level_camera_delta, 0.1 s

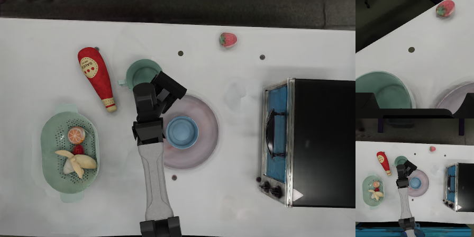R -35 981 105, 28 71 64, 81 17 -56, 44. Camera 1046, 2 100 2, 100 -2 0

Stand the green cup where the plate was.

R500486500501500500499
